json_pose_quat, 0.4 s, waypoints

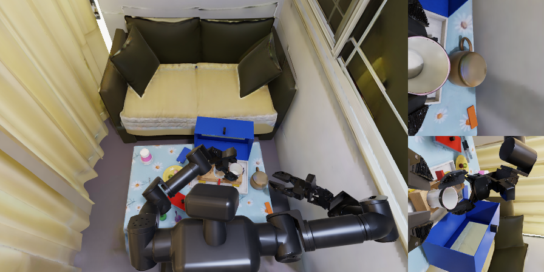R 331 -328 248, 56 75 -34, 80 -60 0, 31. L 438 -179 124, -8 -70 -71, -100 9 3, 73. Camera -143 45 1392, 54 -3 -84, -5 -100 1
{"right": {"position": [0.331, -0.328, 0.248], "rotation": [0.257, -0.731, -0.366, -0.515], "gripper": 0.031}, "left": {"position": [0.438, -0.179, 0.124], "rotation": [0.290, 0.629, -0.678, 0.248], "gripper": 0.073}}

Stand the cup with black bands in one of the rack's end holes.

{"right": {"rotation": [0.257, -0.730, -0.367, -0.516], "gripper": 0.032}, "left": {"position": [0.438, -0.179, 0.098], "rotation": [0.290, 0.629, -0.677, 0.250], "gripper": 0.067}}
